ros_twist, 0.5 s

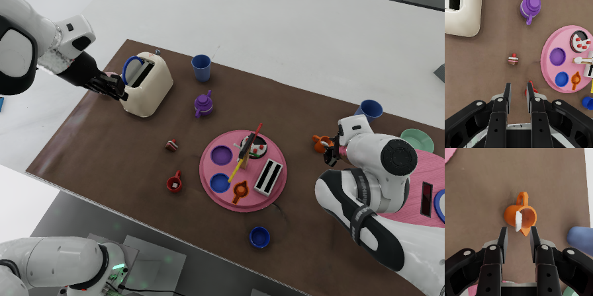R 617 -206 136, 49 15 -86, 86 -23 45, 29. L 427 398 346, 25 -22 -94, 7 -97 25, 24. Camera 151 -4 859, 40 16 -90, 36 -93 -1

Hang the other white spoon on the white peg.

right_twist: {linear: {x: 0.018, y: 0.005, z: -0.030}, angular: {x: 0.00, y: 0.00, z: 0.00}}
right_gripper: {position: 0.029}
left_twist: {linear: {x: -0.001, y: 0.002, z: 0.000}, angular: {x: 0.00, y: 0.00, z: 0.00}}
left_gripper: {position: 0.024}
